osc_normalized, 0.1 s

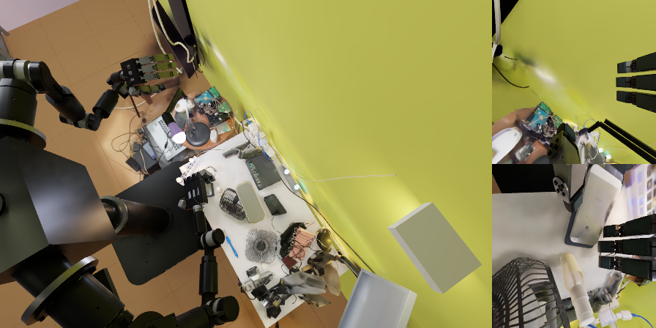R 285 -53 26, 29 -23 -93, -80 -60 -10, 62, tips -110 -57 137, -128 -135 134, -96 -145 135, -72 -165 130. L 416 444 295, 78 2 -63, 63 -1 78, 114, tips -112 42 144, -161 174 130, -136 196 129, -109 216 121. Camera 393 -329 1278, 13 22 -97, 85 -52 0

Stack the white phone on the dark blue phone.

[0.000, 0.000, 0.000, 0.000, 0.000, 0.000, -0.07, 0.000, 0.000, 0.000, 0.000, 0.000, 0.000, 0.000, 0.000, 0.000, 0.000, 0.000, 0.000, 0.000, 0.000, 0.000, 0.000, 0.000, 0.000, -1.00, 0.000, 0.000, 0.000, 0.000, 0.000, 0.000, 0.000, 0.000, 0.000, 0.000, 0.000, 0.000]
